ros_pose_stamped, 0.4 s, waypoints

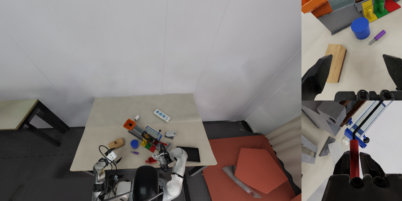R 317 -94 111, 94 9 -33, 26 45 86, 15. L 232 250 132, 69 -44 -57, -69 -64 -34, 82. Camera -47 -39 1093, 65 4 -76, 3 -100 -3
right_pose: {position: {x: 0.3170, y: -0.0942, z: 0.1110}, orientation: {x: 0.406, y: 0.706, z: 0.334, w: 0.474}}
right_gripper: {position: 0.0148}
left_pose: {position: {x: 0.2325, y: 0.2502, z: 0.1321}, orientation: {x: 0.777, y: -0.425, z: 0.463, w: 0.033}}
left_gripper: {position: 0.0818}

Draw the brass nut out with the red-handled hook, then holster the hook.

right_pose: {position: {x: 0.3166, y: -0.0922, z: 0.1122}, orientation: {x: 0.403, y: 0.707, z: 0.339, w: 0.472}}
right_gripper: {position: 0.0000}
left_pose: {position: {x: 0.2325, y: 0.2503, z: 0.1321}, orientation: {x: 0.777, y: -0.425, z: 0.463, w: 0.033}}
